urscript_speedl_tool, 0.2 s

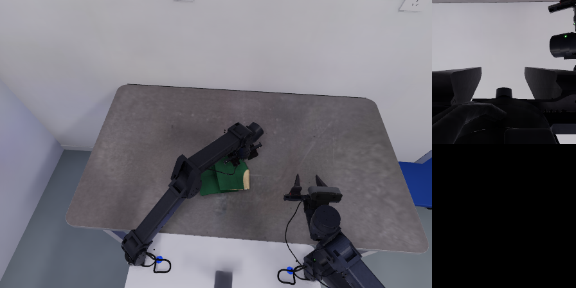R 305 746 363, 4 12 99, -100 -2 4, 60. L 127 943 540, 13 98 14, -91 18 -39, 40. Camera 972, 1 83 55, 100 -1 0

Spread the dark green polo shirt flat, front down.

speedl(in_tool([0.000, 0.000, 0.000, 0.00, 0.00, 0.00]), a=5) # right
rq_move(81) # right
speedl(in_tool([-0.002, -0.015, 0.005, 0.01, -0.01, 0.00]), a=5) # left
rq_move(198) # left
